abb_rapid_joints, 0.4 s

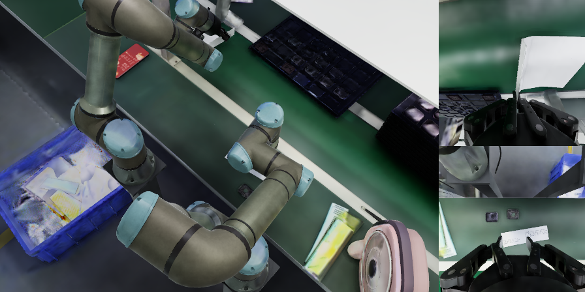R joints 98 -112 140 -119 -91 9, 266 -90 113, 0 -1 -100, 0 100 -1, 62. L joints 94 -65 121 -180 -98 9, 623 395 71, 56 -10 -82, 14 99 -3, 2. Camera -274 -411 1418, 34 32 -89, 69 -73 0
T_ROB_R: MoveAbsJ [98.2,-111.7,140.2,-119.1,-90.8,9.0], vmax, fine, tool0;
T_ROB_R: g_MoveTo 61.7;
T_ROB_L: MoveAbsJ [93.5,-64.7,120.6,-180.4,-98.4,9.2], vmax, fine, tool0;
T_ROB_L: g_MoveTo 2.4;

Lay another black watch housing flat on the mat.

T_ROB_R: MoveAbsJ [100.3,-104.2,136.0,-122.5,-90.8,11.1], vmax, fine, tool0;
T_ROB_R: g_MoveTo 61.1;
T_ROB_L: MoveAbsJ [91.9,-70.3,120.2,-174.7,-97.3,7.8], vmax, fine, tool0;
T_ROB_L: g_MoveTo 0.4;
